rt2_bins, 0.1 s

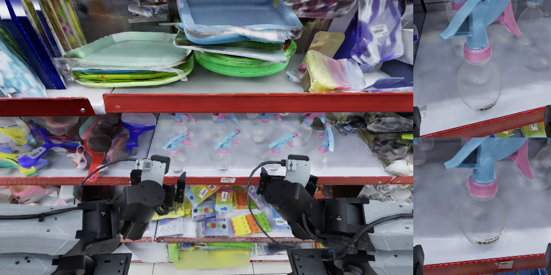R 216 -211 95, 93 -11 -34, -11 -99 2, 97. L 219 120 100, 92 -22 -33, -24 -97 -2, 98. Camera -78 11 546, 70 -1 -71, -2 -100 0

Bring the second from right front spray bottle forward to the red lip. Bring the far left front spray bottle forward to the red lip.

0 128 128 128 128 128 128 1 128 127 129 127 127 127 0
